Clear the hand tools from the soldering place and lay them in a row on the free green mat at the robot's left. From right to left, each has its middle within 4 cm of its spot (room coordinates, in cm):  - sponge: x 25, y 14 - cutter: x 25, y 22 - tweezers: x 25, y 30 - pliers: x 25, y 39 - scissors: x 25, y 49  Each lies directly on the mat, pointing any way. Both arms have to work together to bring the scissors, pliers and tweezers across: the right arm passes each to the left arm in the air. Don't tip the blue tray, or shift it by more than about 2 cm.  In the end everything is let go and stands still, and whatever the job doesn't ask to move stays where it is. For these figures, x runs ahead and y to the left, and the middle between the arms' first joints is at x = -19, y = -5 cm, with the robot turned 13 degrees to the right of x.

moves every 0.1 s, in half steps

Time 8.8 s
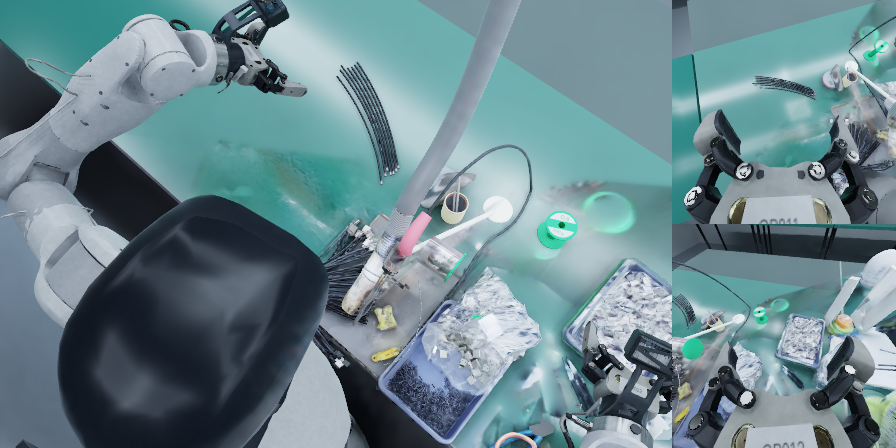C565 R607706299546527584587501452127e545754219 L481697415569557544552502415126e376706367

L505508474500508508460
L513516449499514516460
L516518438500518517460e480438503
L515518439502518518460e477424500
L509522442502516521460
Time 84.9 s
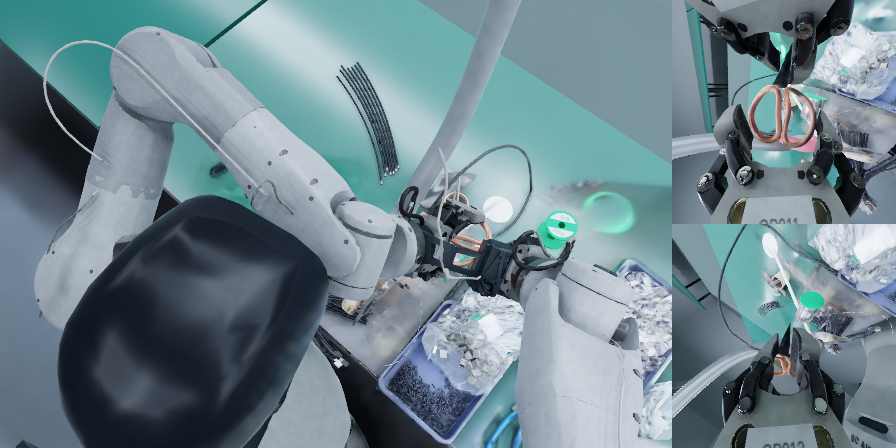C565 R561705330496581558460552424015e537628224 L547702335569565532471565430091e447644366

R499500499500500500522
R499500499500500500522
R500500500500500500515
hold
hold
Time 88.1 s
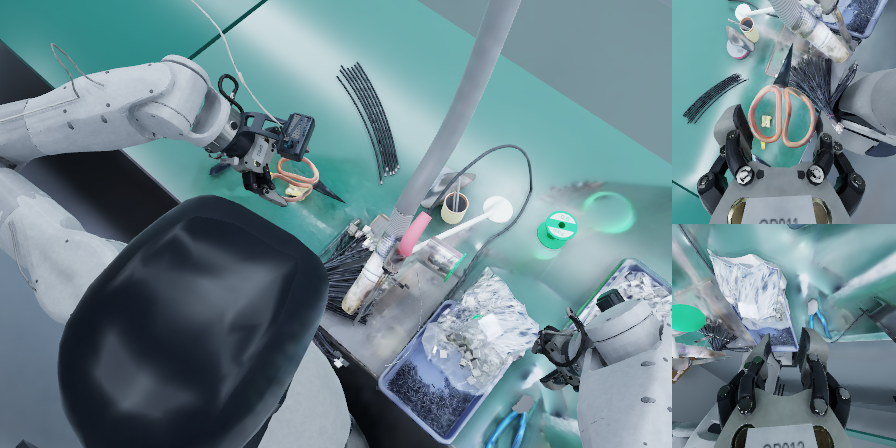C565 R581735296493599515553516417036e552637226 L482717369566574487472509405091e365681360

R507538473487474490500 L457534539490484502500
R507536473487474490500 L455534537492484503500
R508536474489474492500e513510510 L454534539492484503500e475496465
R507542476490476493500e517512508 L454532539494486503500e478492465
R503546480491478494500 L452530540494484503500
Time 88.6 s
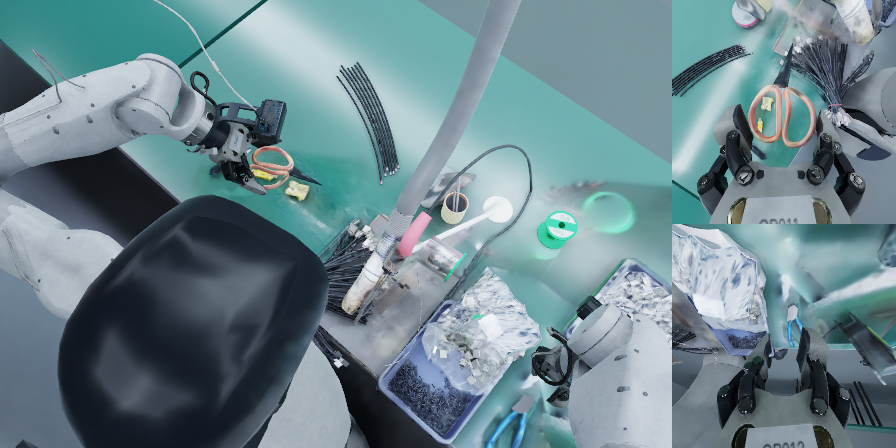C565 R584743290499600505570504429036e554638229 L472724378567574491483503401091e359682351

R503548483493484496500 L452528537496484501500
R500550486494490497500 L450530537496484501500
R498552490496494499500 L451530536497484503500
R497552492497494500500 L451530536499484501500
R497554494 L450528535499484501500
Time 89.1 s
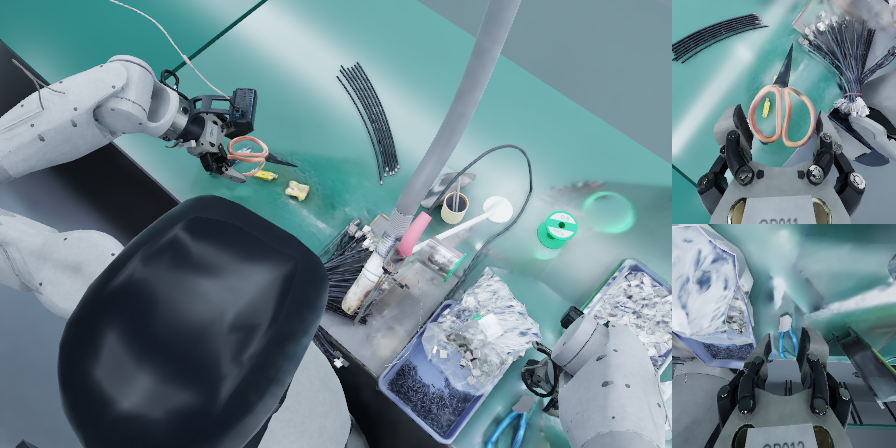C565 R585756288503600502577499436036e558642234 L459731389567575501498502400091e354682342

R497554494e530530509 L448530536499484501500
R497532494e521522501 L451530536499484501500
R496512499 L450530535499484501500e491488475
L450528535499484501500e493486476
L447528535499484501500
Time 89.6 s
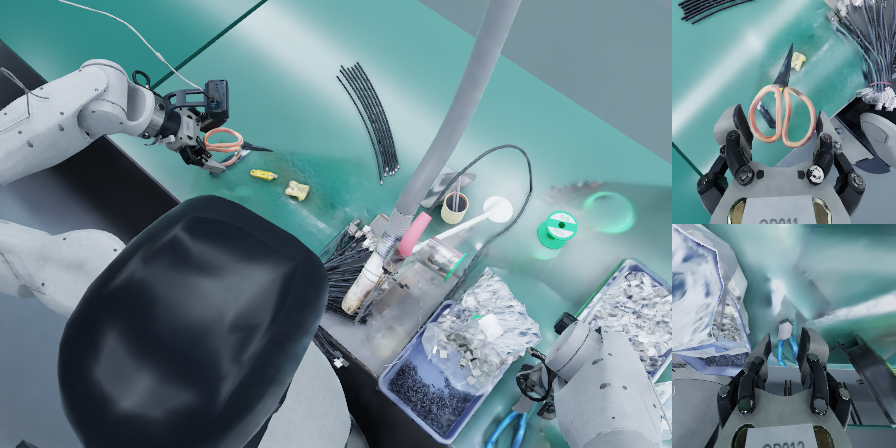C565 R585762288502600501577499436036e562645235 L446738398565575510512503401091e352681336

L448528536500484500500
L447530535499484501500
L448530533499484501500
L450530535499484501500
L450530535499484501500
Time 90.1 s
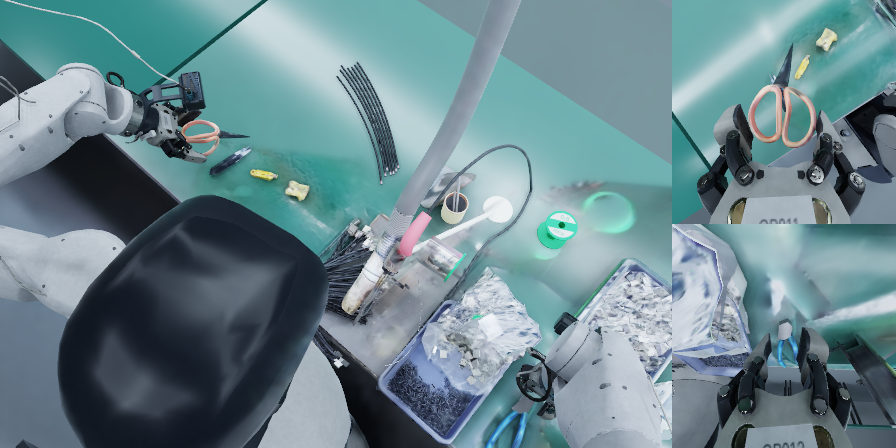C565 R585762287502600501577499436036e562645235 L434744408563575519526503403091e351681332

L448528536499482501500
L448528536499482501500e500488497
L448528536501484501500e501486501
L447530535500484503500
L448530533499484501500
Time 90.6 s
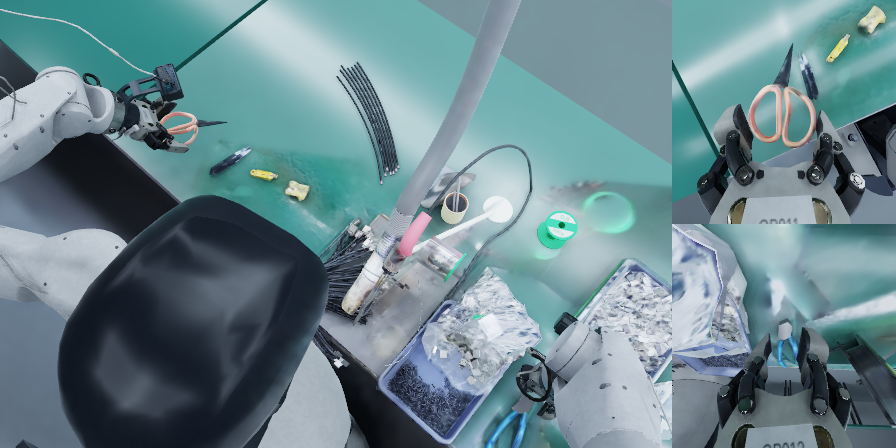C565 R585762287502600501577499436036e562645235 L422750416560575528539504408091e350680332

L450530535499484501500
L450530535499484501500
L451530536500486503500
L451530536500486503500
L472518520500490500500
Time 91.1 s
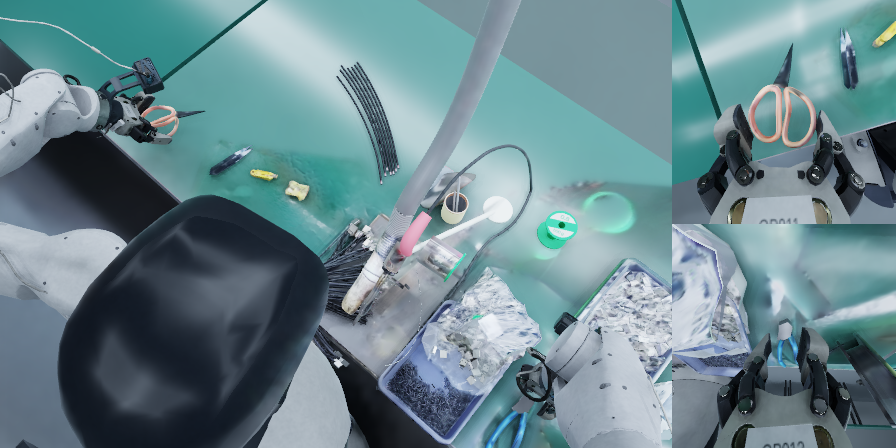C565 R585762287502600501577499436036e562645235 L409757426554576537551505414090e351680334

L473516516500492500500
L471516522500492500500
L468520522499490501500e504492515
L483512512499494501500e503492511
L485510507499496501500
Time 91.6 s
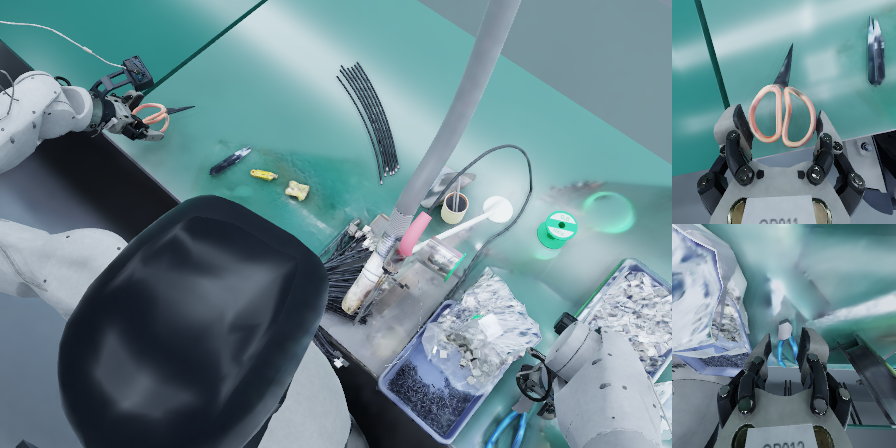C565 R585762287502600501577499436036e562645235 L403760430551576540556505418090e352680336

L485508513500494500500
L486510512
L490510507500496500500
L492508506
L492508506
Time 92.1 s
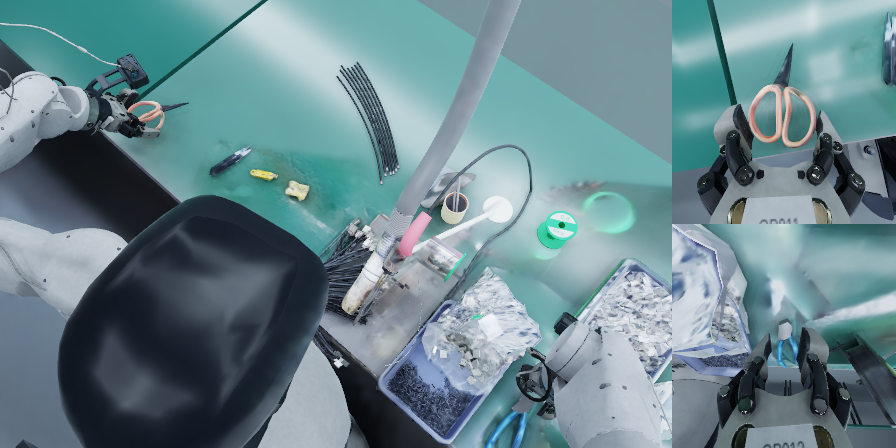C565 R585762287502600501577499436036e562645235 L400762433550576542560506420090e352680337

L490506507499498501500
L490506507499496501500
L494506506
L499504501
hold
